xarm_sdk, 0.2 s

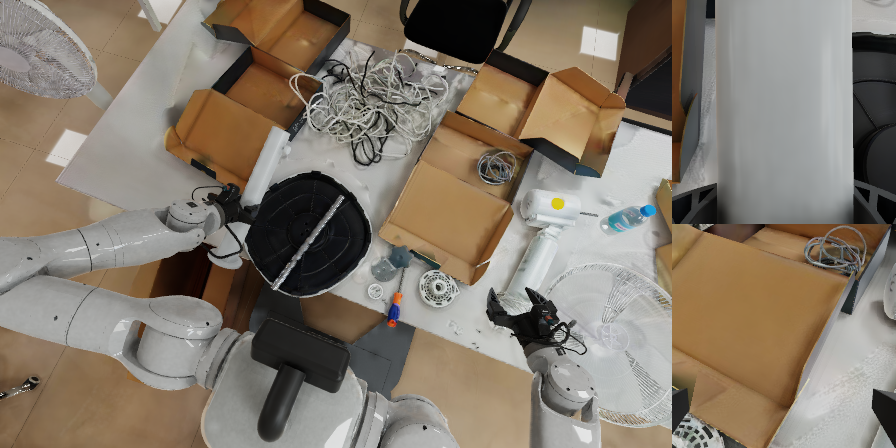R 363 -413 221, 77 32 -56, 38 -92 0, 89. L 354 334 190, 61 -12 -78, -17 -99 2, 52. Camera 100 -35 1120, 29 12 -95, 37 -93 0
right.set_servo_cartesian([362.7, -413.4, 220.7, -179.9, -55.9, 22.3])
right.set_gripper_position(845)
left.set_servo_cartesian([354.2, 333.8, 190.1, 178.7, -38.8, -8.9])
left.set_gripper_position(491)

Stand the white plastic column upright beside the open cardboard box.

left.set_servo_cartesian([349.2, 373.4, 209.0, 180.3, -47.4, -9.9])
left.set_gripper_position(101)
